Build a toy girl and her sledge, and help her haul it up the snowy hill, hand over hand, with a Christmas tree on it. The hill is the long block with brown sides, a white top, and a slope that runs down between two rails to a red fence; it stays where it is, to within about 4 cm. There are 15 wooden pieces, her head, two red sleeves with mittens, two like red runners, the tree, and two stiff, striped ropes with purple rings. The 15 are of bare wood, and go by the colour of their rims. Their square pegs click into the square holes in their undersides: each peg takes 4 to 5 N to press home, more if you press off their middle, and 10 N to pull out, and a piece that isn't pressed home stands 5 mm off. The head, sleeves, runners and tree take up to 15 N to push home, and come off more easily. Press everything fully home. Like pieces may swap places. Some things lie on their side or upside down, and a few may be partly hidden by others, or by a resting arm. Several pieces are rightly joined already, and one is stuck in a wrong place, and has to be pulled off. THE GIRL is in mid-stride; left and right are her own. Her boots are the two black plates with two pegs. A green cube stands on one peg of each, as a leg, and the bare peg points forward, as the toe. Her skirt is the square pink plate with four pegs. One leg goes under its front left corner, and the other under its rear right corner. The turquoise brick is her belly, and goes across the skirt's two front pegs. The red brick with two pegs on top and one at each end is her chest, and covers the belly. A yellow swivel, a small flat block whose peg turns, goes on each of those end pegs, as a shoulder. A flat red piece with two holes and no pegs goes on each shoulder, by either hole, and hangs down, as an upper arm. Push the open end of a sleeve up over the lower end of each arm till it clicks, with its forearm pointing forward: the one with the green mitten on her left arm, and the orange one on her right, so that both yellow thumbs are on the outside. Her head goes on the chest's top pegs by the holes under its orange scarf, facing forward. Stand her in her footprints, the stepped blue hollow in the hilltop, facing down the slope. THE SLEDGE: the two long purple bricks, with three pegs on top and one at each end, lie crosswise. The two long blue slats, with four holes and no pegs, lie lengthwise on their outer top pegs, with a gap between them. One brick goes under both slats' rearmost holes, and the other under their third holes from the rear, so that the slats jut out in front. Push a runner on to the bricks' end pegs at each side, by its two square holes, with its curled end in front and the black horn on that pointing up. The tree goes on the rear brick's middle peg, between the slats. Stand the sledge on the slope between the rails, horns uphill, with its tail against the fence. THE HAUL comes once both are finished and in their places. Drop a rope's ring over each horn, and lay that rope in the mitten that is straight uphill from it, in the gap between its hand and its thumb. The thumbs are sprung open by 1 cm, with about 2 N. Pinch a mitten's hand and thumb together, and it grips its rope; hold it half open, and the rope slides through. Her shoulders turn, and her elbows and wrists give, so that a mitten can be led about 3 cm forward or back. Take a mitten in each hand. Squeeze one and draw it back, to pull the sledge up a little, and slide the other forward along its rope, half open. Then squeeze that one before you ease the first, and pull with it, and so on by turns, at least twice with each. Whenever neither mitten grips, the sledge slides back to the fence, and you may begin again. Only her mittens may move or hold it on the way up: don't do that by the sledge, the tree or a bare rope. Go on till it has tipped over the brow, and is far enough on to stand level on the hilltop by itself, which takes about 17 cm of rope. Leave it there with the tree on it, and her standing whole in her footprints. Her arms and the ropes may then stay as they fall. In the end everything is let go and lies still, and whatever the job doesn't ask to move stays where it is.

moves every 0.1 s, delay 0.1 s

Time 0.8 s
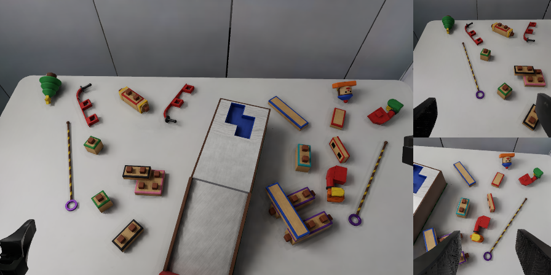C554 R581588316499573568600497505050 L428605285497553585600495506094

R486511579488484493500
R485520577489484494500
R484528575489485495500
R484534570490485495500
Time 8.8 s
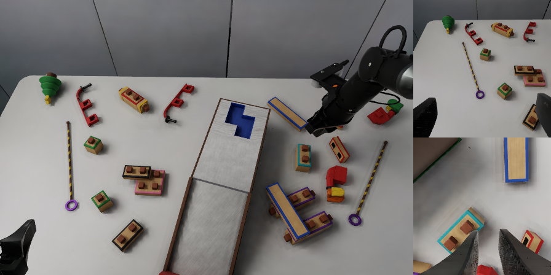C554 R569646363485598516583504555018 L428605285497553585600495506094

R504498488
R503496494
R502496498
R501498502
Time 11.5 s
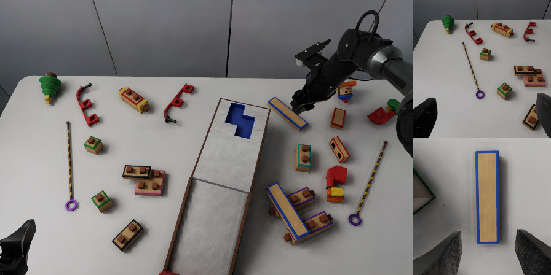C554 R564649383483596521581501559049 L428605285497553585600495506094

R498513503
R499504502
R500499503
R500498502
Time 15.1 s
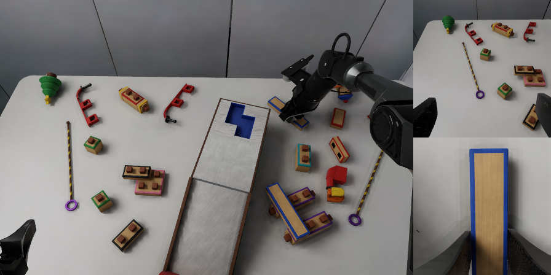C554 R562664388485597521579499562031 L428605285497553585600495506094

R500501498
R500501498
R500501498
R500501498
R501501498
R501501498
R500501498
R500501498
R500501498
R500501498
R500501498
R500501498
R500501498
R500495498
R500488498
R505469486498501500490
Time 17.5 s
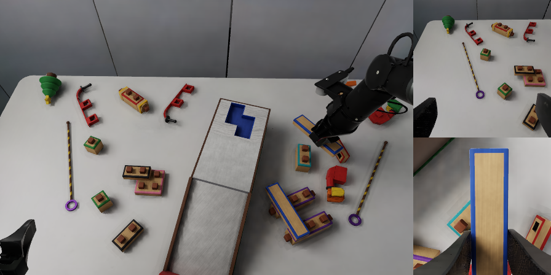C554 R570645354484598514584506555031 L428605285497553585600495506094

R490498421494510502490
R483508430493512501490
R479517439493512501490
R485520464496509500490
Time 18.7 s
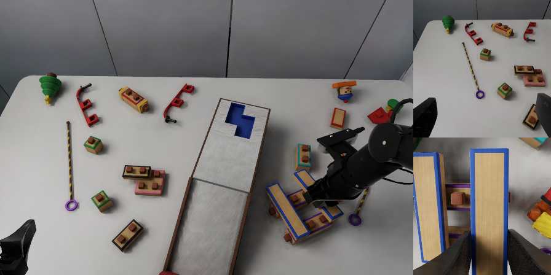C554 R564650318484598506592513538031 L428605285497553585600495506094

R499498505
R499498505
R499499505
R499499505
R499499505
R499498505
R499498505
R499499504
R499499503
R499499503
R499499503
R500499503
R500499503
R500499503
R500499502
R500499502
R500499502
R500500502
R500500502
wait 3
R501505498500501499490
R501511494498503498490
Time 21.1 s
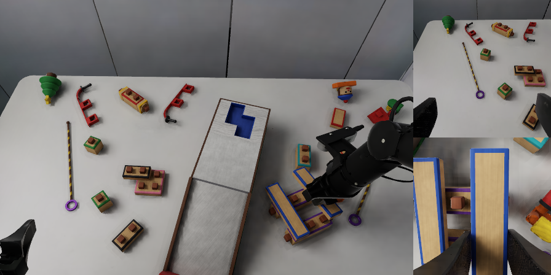C554 R564650319484598507592512538031 L428605285497553585600495506094

R500513494498502499490
R500513493
R501511495
R501510496
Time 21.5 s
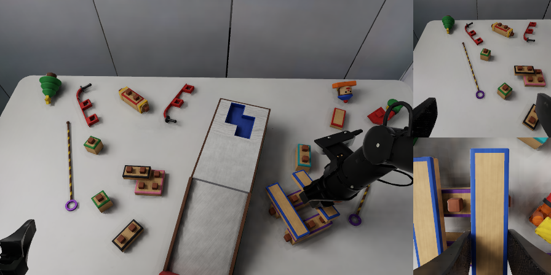C554 R563652318484599507593512535031 L428605285497553585600495506094

R501508496
R501508495
R500506492499500500490
R499503489500501500490
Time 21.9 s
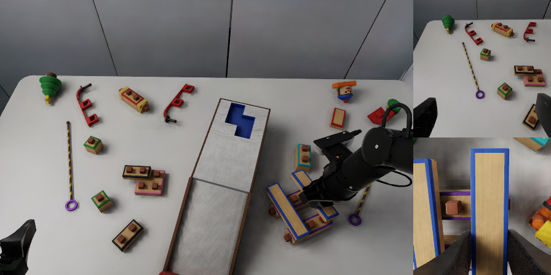C554 R563653319484598508593512536031 L428605285497553585600495506094

R499504485
R498505482
R499505482
R500505482496500500490
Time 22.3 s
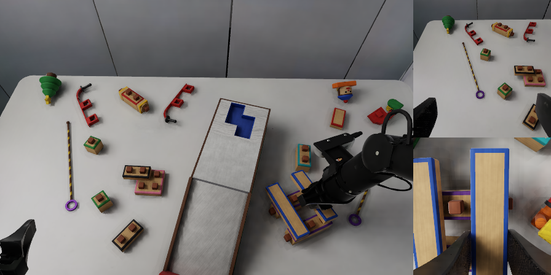C554 R563653318484598512593511536031 L428605285497553585600495506094

R502506484499499499490
R502504489502498497490
R502505490504499497490
R502505491505499497490
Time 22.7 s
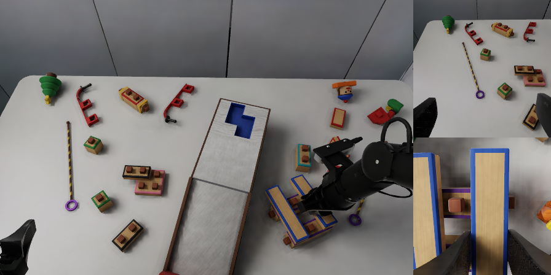C554 R562654316485598513593509536031 L428605285497553585600495506094

R502505492505499497490
R503505493505499496490
R503505495506499496490
R503505496506499496490
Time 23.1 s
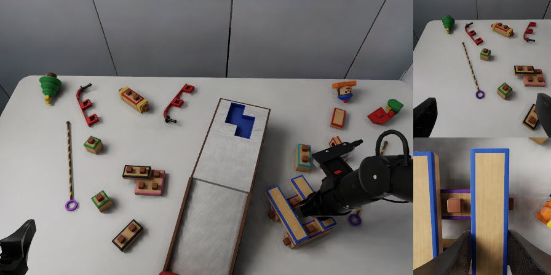C554 R562655315488597520593504537031 L428605285497553585600495506094

R504504500503500498490
R504504504
R502502506
R500500508501498499490
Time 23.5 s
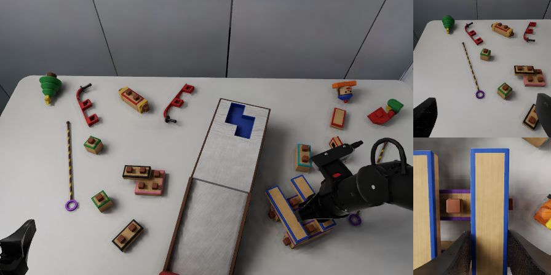C554 R562655315490597523593501537031 L428605285497553585600495506094

R501501507
R501501504
R502501503
R502501502
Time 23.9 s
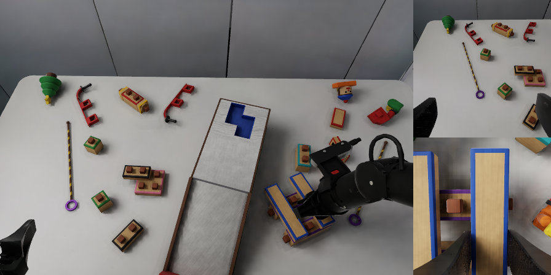C554 R562655317490597523593501538031 L428605285497553585600495506094

R502501502
R502501502
R502501502
R502502502
R502501502
R502501502
R501501502
R502501501
R502501501
R502509495497500499490
R503516489495500498490
R505519484493500497490
R507521480491500497490
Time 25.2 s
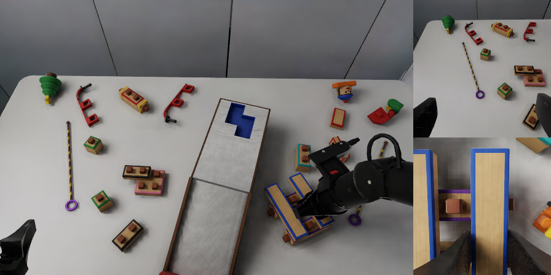C554 R562656317490597523592501538031 L428605285497553585600495506094

R508521476490500496490
R509522474489499496490
R509523473489500496490
R509523473489500496490
R509522473489500496490
R509522474489500496490
R506513484494500497490
R503505494498500499490
R501500500501500500490
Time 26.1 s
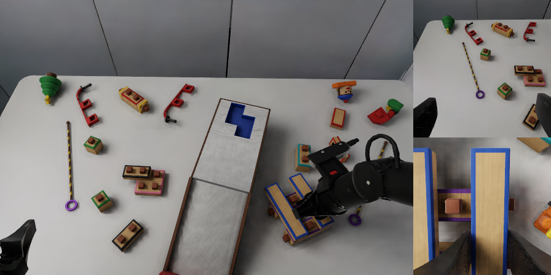C554 R562657317490597523592500538031 L428605285497553585600495506094

R500496503502500501490
hold
hold
hold
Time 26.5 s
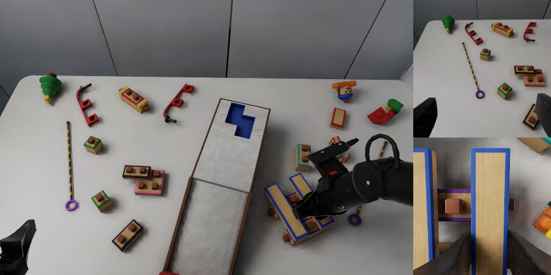C554 R562657317490597523592500539031 L428605285497553585600495506094

hold
R500499500501500500520
R500499500501500500520
R500500499500500500514
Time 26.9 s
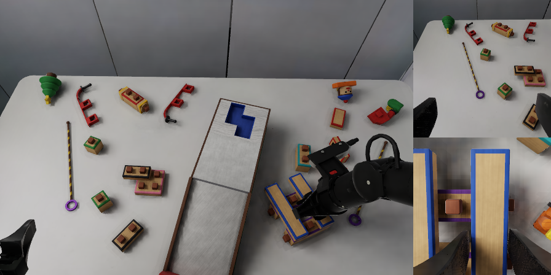C554 R562657317490597523592500539042 L428605285497553585600495506094

R501500498
R501500497
R500500497
R500500497
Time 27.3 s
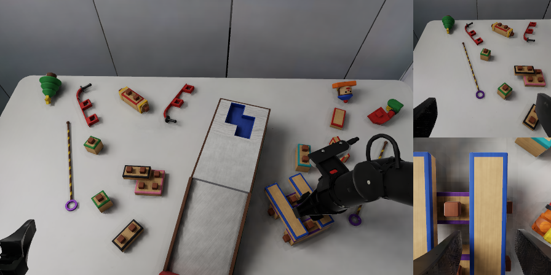C554 R562656318490597524592500539049 L428605285497553585600495506094

R500500497
R500500497
R500500497
R500500497
R500500497
R500500497
R500500497
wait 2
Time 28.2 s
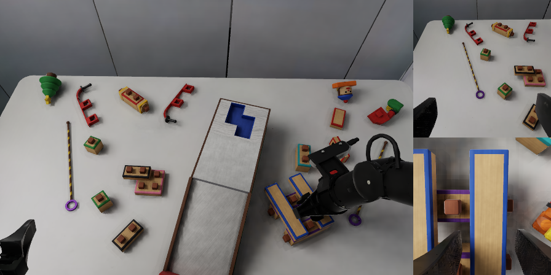C554 R562657317490597523592500539049 L428605285497553585600495506094

hold
R500495498
R501489498
R500474498499500499500
R499461501497500499500
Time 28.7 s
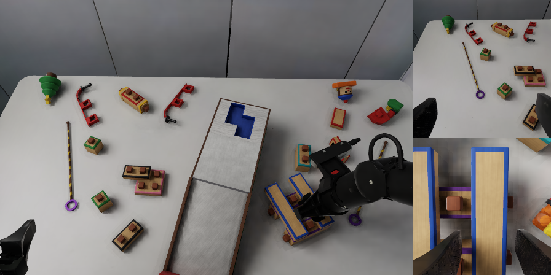C554 R562655317490597523592501538049 L428605285497553585600495506094

R492461518490500495500
R486467532483499491500
R484491536481500489500
R487514531481500489500
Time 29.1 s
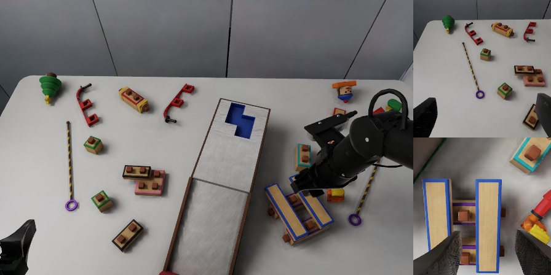C554 R559643324494599512592501539049 L428605285497553585600495506094

R493525516487500492500
R498525506493500496500
R501515500
R501508501
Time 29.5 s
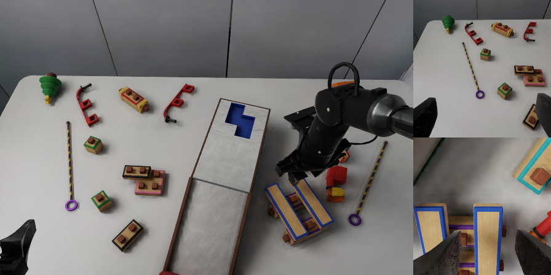C554 R556649330501600498592500538049 L428605285497553585600495506094

R499501503502499500500
R496497505503498501500
R497497505502498501500
R497498504
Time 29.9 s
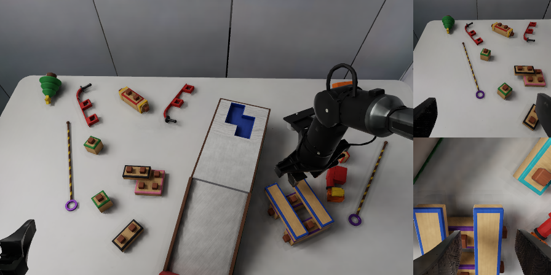C554 R556649330501600498592500538049 L428605285497553585600495506094

R498498504
R498498503
R498498503
R498498503
R498498503
R498499502
R498499502
R498499502
R498499502
R498499502
R498499502
R499499502
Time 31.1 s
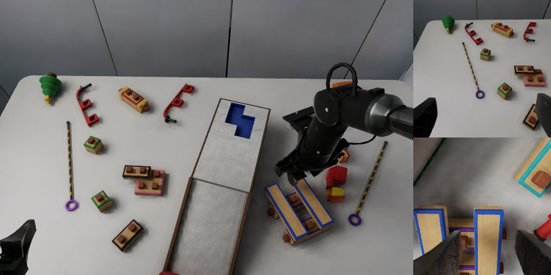C554 R556649330501600498592500539049 L428605285497553585600495506094

R499499502
R499499502
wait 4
R500505501
R500510501
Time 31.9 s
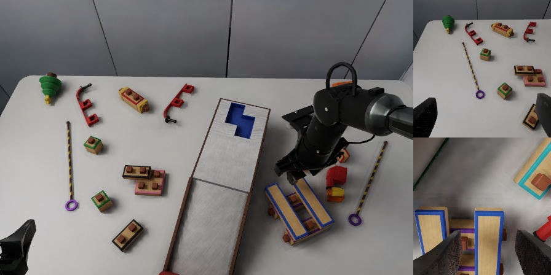C554 R555649331500600499592500540050 L428605285497553585600495506094

R500518501501501500500
R501525499
R502528497
R502527497
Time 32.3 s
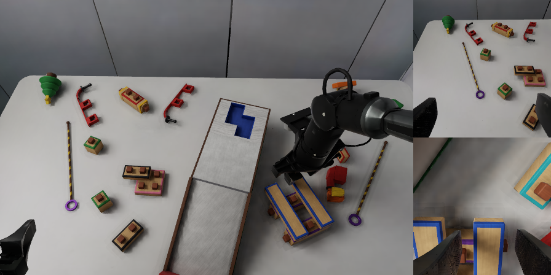C554 R555653332500600502592500540050 L428605285497553585600495506094

R502521497
R502516497
R502511496
R502508495
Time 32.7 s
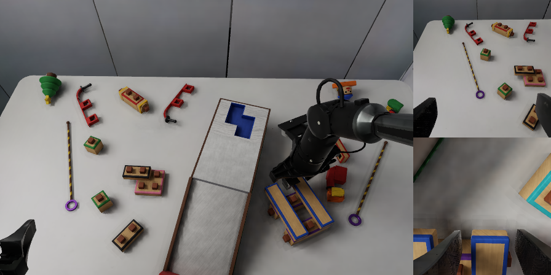C554 R555658333499600502592500540050 L428605285497553585600495506094

R503506495
R503506495
R503505495
R503505495
R503505495
R503505495
R503505495
R502505496
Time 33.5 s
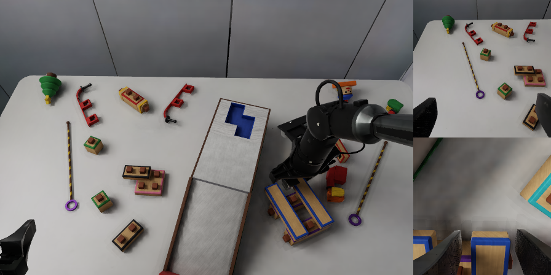C554 R555659332500600502592500540050 L428605285497553585600495506094

R502503497
R501502499
hold
hold
R501500500500501500468
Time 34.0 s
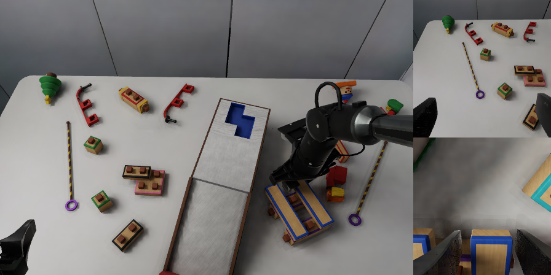C554 R555660332500600500592500539050 L428605285497553585600495506094

R501500500500501500468
R501500500500500500481
R501500500500500500488
R501500500500500500488
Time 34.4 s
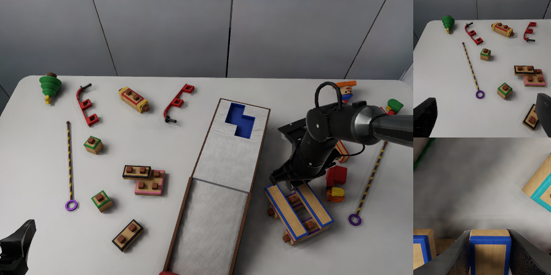C554 R555660332500600500592500539031 L428605285497553585600495506094

R501500500500500500488
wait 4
R500500500500500500520
R500500500500500500520
R500500500500500500514
hold
